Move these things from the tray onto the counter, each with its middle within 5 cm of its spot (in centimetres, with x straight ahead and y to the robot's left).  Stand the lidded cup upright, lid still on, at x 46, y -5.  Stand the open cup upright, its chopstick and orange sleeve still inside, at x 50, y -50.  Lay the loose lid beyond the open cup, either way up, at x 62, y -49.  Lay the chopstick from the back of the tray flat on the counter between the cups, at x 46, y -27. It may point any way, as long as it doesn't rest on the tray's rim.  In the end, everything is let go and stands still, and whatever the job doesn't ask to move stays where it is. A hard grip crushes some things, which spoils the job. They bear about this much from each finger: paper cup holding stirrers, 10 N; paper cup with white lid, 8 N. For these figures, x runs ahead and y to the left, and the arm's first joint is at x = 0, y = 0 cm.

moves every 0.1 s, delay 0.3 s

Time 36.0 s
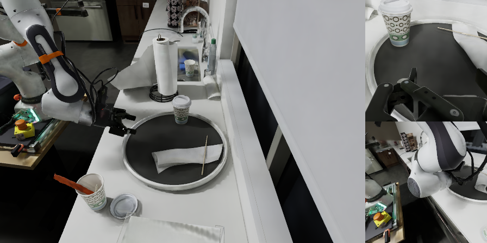C540 R455658436589543516520496402089e345539477

R524501531503489503500
R526503531503489503500
R527505531503489503500
R530507533503489503500
R526507528503491503500
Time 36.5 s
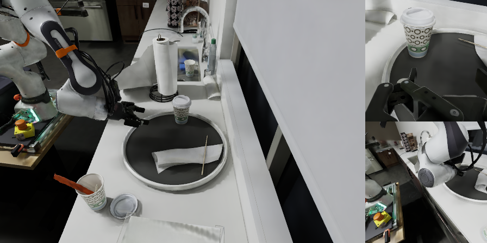C540 R465656447586543528533496406089e349540478

R524511523503494503500
R521514517503496504500
R519515514503497504500
R517515512502498504500
R514514510502498504500
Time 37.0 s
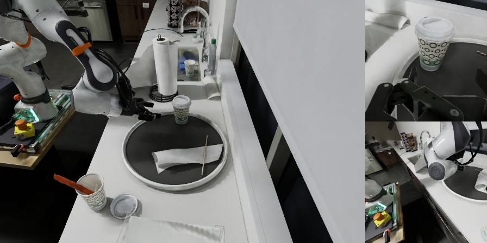C540 R475656458583542537542496409089e354543477

R512513508501499504500
R510511506501499504500
R509511506501500504500
R509510506501500504500
R509510506501500504500
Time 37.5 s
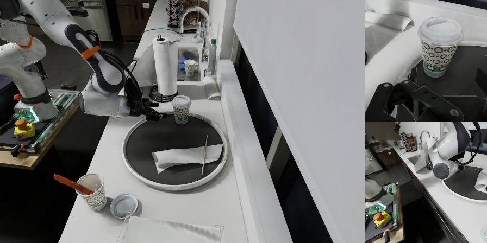C540 R480659461582541540545497411089e358546476

R507509505501500504500
R505508503501500504500
R503508502501501505500
R501507501501501505500
R500507502501501504500
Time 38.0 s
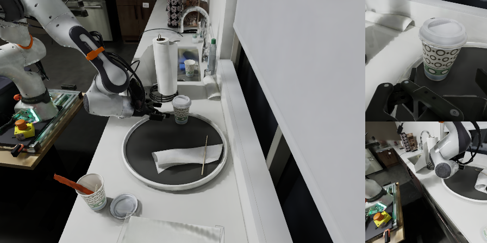C540 R483660463581541541546497411089e360547476

R500506502501501504500
R500505502501500504500
R500504501
R499502499
R499502498
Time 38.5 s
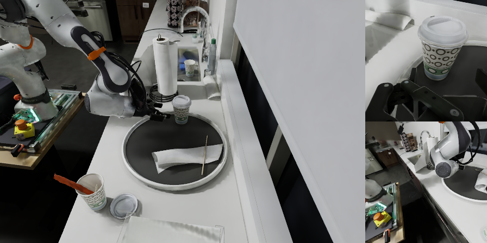C540 R484661464581542541545499411089e361548476

R499501498
hold
hold
hold
hold
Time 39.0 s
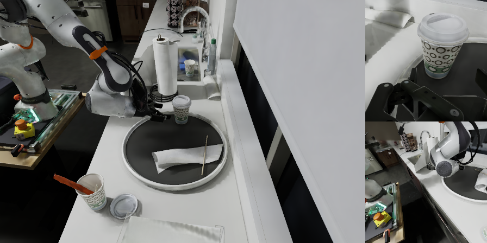C540 R484662463580544541545500411089e361548477

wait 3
R511505506
R522511511
R530514515
R534517515
R532514512
R529510509500503499500
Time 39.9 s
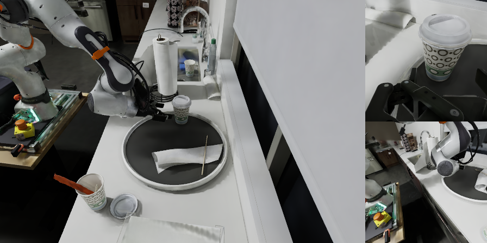C540 R486663465579544542547500412089e363550477

R525506506501503499500
R522504505501503499500
R518503504501504499500
R516503503500504499500
R514503503500503499500
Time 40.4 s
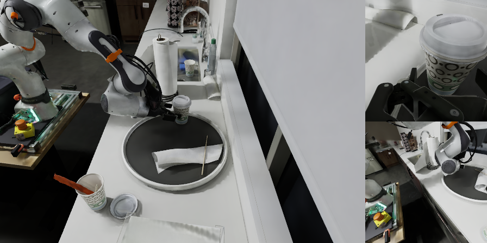C540 R495667471578545543548500412089e369555477

R513502503500503499500
R511502502501503499500
R509501501501503500500
R506501500501503500488
R505500500501503500488
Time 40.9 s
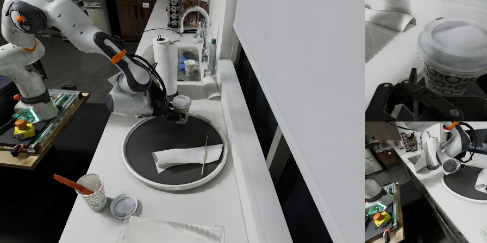C540 R500668473579544543548499412089e372558478

R503500500500503499490
R503500500
R502500500
hold
hold
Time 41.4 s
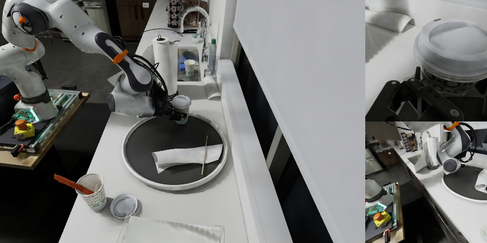C540 R501668473579544542547500412077e373559478

R500500498
R500500498
hold
R500496500
R500493500
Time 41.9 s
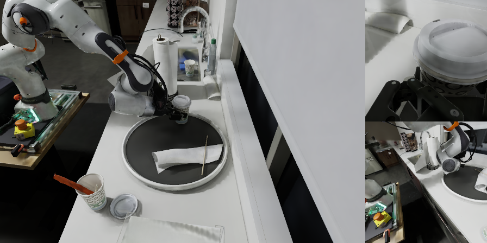C540 R502668473580544541545500411077e373559478

R500489501
R499486501
R498476501
R496466501
R495450502
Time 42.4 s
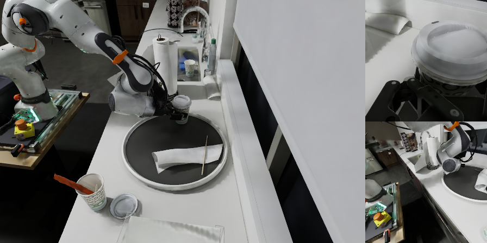C540 R502667472581543540545499411077e373558478

R493438503501499503500
R490451504501499503500
R487468505501499504500
R485487507502499504500
R485499507502499505500
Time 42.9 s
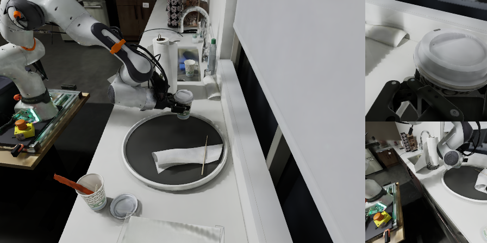C540 R505657471582542540545497411077e370555479

R487502507502499504500
R488500506501499504500
R491497505501499503500
R494495504
R496496502
